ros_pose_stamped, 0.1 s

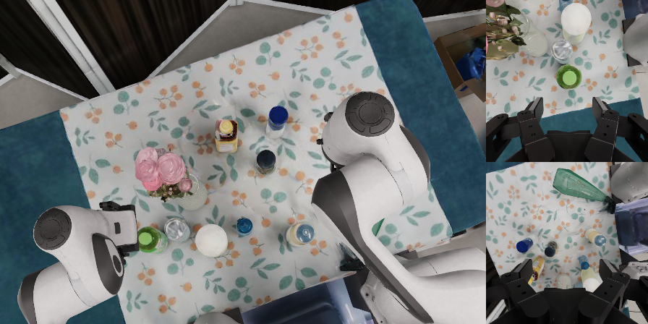R 306 -104 474, 0 0 -100, -98 19 0, 85. L 301 355 307, -3 -16 -99, -98 17 0, 62. Camera 156 137 1591, 17 -6 -98, -30 -95 1
right_pose: {position: {x: 0.3063, y: -0.1040, z: 0.4744}, orientation: {x: -0.635, y: 0.772, z: -0.001, w: 0.001}}
right_gripper: {position: 0.0847}
left_pose: {position: {x: 0.3008, y: 0.3551, z: 0.3065}, orientation: {x: 0.641, y: -0.763, z: 0.054, w: 0.064}}
left_gripper: {position: 0.0618}

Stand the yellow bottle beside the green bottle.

right_pose: {position: {x: 0.3063, y: -0.1038, z: 0.4745}, orientation: {x: -0.635, y: 0.772, z: 0.000, w: 0.001}}
left_pose: {position: {x: 0.2992, y: 0.3386, z: 0.3856}, orientation: {x: 0.673, y: -0.735, z: 0.054, w: 0.065}}
left_gripper: {position: 0.0620}
